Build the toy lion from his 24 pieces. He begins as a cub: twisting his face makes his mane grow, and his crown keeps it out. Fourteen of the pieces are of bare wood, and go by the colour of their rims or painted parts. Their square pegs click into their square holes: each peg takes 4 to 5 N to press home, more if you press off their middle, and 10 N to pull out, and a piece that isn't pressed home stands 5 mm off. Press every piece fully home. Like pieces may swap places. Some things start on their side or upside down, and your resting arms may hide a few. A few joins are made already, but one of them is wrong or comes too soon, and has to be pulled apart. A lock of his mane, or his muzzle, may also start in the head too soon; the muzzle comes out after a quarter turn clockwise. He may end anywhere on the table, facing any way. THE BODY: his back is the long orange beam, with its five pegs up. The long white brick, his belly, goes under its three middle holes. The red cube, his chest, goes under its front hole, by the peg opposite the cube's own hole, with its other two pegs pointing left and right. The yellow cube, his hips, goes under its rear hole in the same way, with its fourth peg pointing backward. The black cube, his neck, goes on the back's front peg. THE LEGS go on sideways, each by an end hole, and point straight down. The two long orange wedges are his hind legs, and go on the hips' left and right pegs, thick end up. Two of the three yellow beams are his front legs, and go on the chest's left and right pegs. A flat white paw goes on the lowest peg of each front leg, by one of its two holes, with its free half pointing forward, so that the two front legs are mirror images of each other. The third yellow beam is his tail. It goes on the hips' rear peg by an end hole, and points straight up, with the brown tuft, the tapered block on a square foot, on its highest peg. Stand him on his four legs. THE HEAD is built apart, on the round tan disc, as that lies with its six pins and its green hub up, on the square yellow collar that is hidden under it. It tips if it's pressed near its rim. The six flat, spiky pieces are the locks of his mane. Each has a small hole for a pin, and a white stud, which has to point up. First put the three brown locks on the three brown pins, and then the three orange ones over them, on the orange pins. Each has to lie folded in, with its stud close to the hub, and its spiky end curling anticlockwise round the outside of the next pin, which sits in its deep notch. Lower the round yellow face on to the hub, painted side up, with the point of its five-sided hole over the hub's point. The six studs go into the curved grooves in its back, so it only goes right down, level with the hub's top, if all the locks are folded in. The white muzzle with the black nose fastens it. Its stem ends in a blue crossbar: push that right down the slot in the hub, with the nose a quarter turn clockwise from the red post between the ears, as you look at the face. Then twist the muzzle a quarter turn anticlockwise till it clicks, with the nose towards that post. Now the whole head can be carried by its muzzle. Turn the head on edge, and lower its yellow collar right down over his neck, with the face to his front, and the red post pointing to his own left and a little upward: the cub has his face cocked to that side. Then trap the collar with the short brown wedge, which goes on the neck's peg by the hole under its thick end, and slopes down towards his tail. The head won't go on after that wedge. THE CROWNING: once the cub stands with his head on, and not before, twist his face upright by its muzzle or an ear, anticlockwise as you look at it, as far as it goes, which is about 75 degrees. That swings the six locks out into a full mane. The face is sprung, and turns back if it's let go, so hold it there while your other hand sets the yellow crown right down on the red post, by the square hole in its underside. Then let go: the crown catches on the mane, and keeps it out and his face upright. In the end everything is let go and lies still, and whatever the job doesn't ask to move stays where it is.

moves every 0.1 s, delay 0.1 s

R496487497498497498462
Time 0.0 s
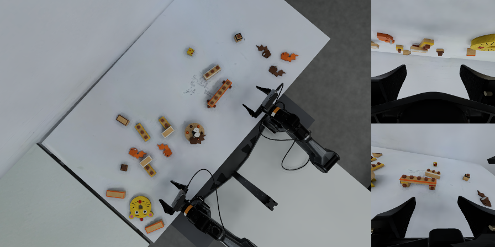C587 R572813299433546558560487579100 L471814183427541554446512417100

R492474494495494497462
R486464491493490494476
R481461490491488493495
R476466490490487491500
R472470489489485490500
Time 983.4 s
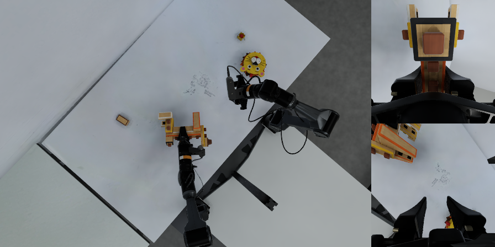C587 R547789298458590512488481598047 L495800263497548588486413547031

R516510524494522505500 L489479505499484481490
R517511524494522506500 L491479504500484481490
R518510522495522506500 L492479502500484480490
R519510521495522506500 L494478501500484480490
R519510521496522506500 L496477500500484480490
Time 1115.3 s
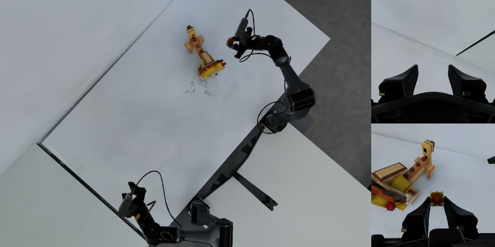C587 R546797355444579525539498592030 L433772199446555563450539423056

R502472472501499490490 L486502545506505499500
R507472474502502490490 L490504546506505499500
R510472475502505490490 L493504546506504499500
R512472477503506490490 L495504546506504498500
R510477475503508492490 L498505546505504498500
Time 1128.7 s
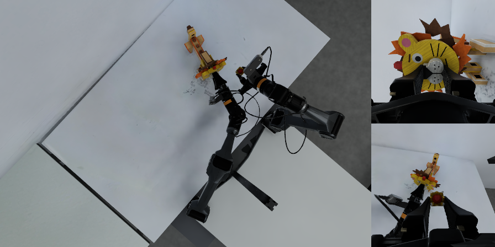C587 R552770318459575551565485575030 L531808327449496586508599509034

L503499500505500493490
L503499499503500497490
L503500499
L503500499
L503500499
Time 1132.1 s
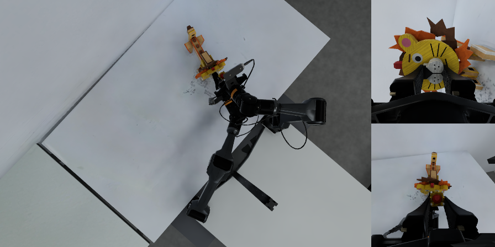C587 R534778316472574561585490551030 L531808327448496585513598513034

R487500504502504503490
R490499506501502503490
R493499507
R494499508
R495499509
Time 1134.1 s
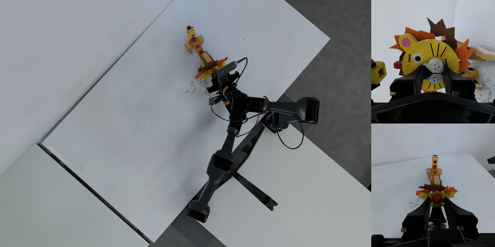C587 R527781321471572564587492548030 L531808327448496585513598513034

R501498501
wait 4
R499501506
R497502510
R495503511
R494503507
R494503506
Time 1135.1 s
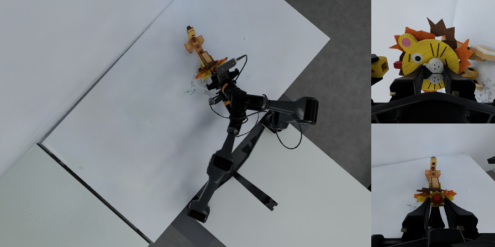C587 R527781324472571565588491547030 L531808327448496585513598513034

R495502506499500500490
R496502505
R496504503
R497506502499500501490
R497506501
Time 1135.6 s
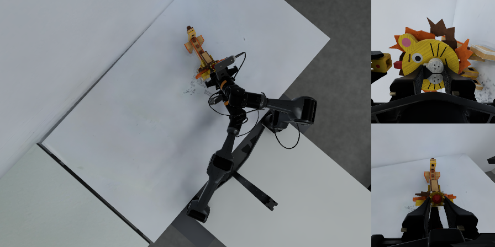C587 R526782327473571565588491547030 L531808327448496585513598513034

R498506499
R499507499
R500507499
R500507499
R500507499
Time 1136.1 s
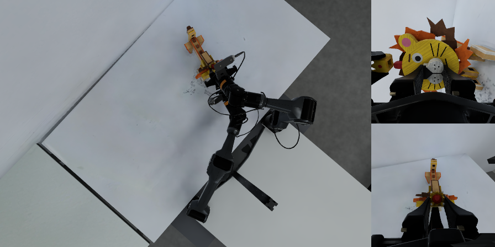C587 R525782327472571565588491547030 L531808327448496585513598513034

R500506499
R500506499
R500506499
R500506499
R500506499
R500506499
R500506499
R500504499
R500502499
hold
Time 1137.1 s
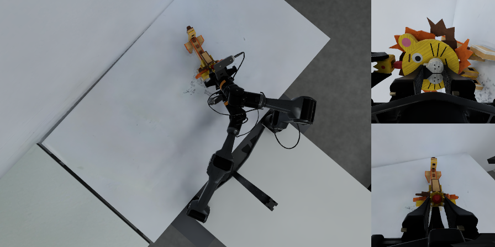C587 R525783327472571564588492547030 L531808327448496585513598513034

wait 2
R500500499500499501490
R500500498
R500499497
R501498497
R501498497500499500490
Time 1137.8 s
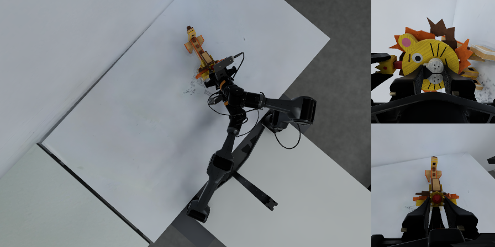C587 R525784327472572564588492547030 L531808327448496585513598513034

R501498498
R501499498
R502500499
R502501500
hold
R501499500
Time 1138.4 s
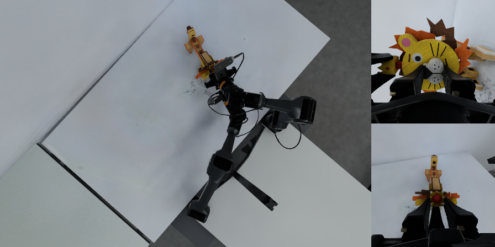C587 R525786326472572564587491548030 L531808327448496585513598513034

R501501500
R501503500
R501502501
R501502501
R501502501
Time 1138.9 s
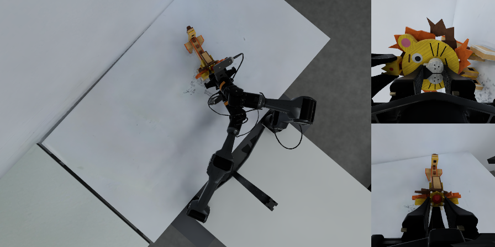C587 R525787326472572564587491548030 L531808327448496585513598513034

R501503500
R501502500
R501501500
hold
hold
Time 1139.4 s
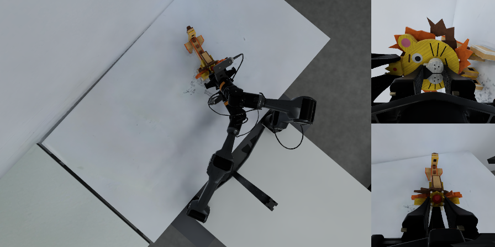C587 R526789327472572564587491548030 L531808327448496585513598513034

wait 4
R502500499
R501501499
R501502499
hold
hold
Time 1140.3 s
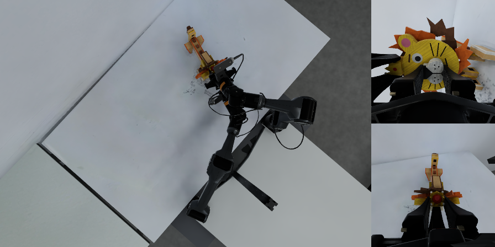C587 R526789327471571564587492548030 L531808327448496585513598513034

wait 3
R500500500
R499499500500500501490
R499499500500500501518
R499500500500500501518
R499500500500499500515
R498498500
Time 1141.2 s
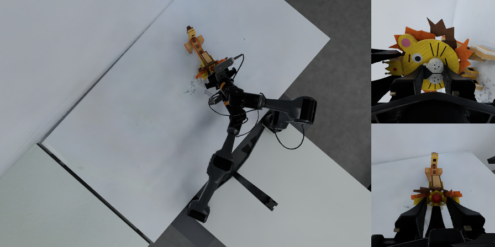C587 R526789326471571564587492548046 L531808327448496585513598513034

R497496500
R497496500
R497496500
R497496500
R497496500
R498497500
R498497500
R498497500
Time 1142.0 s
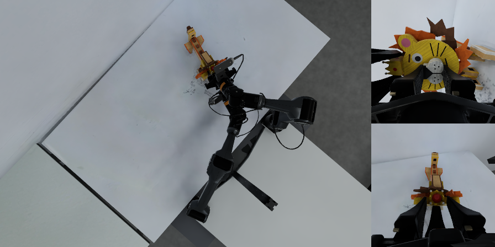C587 R526790326471571564587492549046 L531808327448496585513598513034

R499497501
R499497501
R499497501
R499497500
R499497501
R499497501
R499497500
R499498500
R499498500
R499498500
R499498500
R499498500
R499498500
R499498500
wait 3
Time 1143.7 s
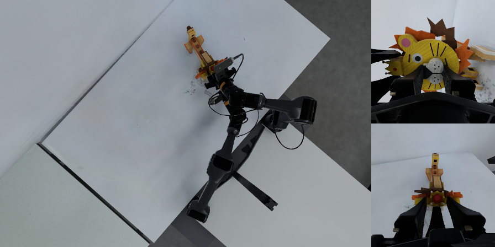C587 R525789327470571564587492549046 L531808327448496585513598513034

hold
R504490493
R507480486
R511467486
R514460488500500497500
R522459495499497495500
R529462499498495493500
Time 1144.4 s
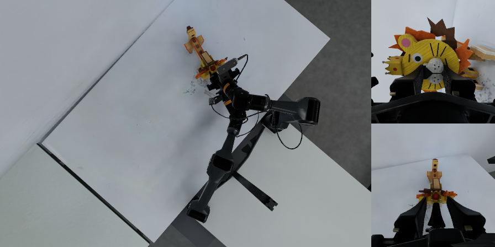C587 R528777323469571564587494549046 L531808327448496585513598513034

R537473499497490491500
R539483498497488491500
R530492497498489492500
R525500495500489494500
R522505494500489495500
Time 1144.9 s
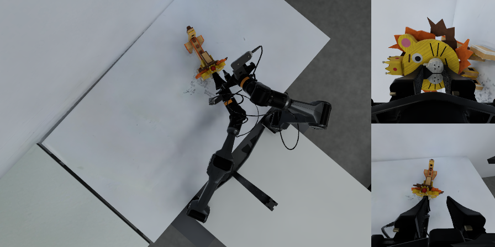C587 R540766322467575557579490560046 L531808327448496585513598513034

R521508494501489496500
R514507495501491497500
R510508496501492497500
R508508496501493498500
R508508496501494498500
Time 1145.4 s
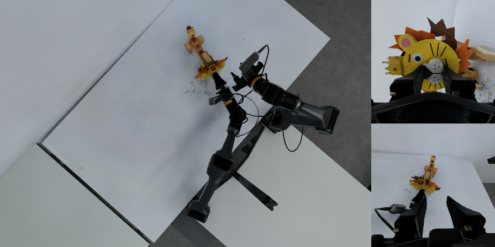C587 R548767320462575553571486569046 L531808327448496585513598513034

R507508496501495498500
R507508496501495499500
R507508496501495499500
R505507497501495499500
R503506498500497499500
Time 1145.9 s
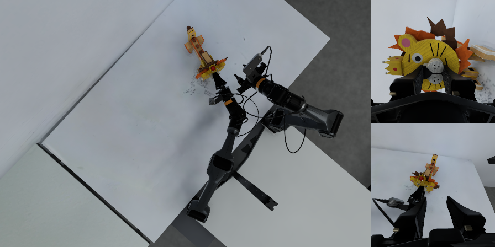C587 R551768318459575552567485573046 L531808327448496585513598513034

R501505499
R500505499
R500505499
R500505500
R500505500
R499505500
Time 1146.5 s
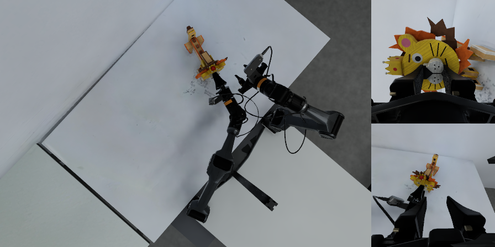C587 R552769318458575552566485574046 L531808327448496585513598513034

R499505499
R499505499
R499505499
R499505499
R499505499
R500505499
R500505499
R499504500
R499503500
R499503499
